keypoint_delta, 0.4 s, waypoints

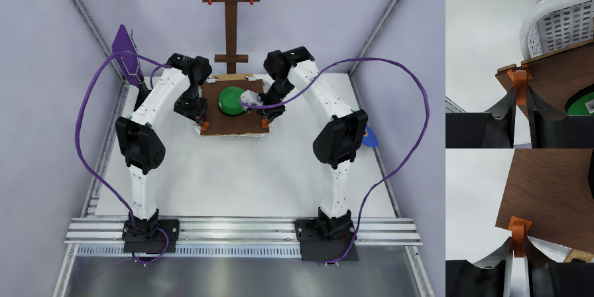R 138 674 480, -37 92 -13, -35 0 94, 12. L -106 677 476, -13 99 5, 34 0 94, 12. Camera 842, -3 88 47, 100 4 0

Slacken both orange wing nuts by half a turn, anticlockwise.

R499501498516499452482500544 L500500500514500548480501456
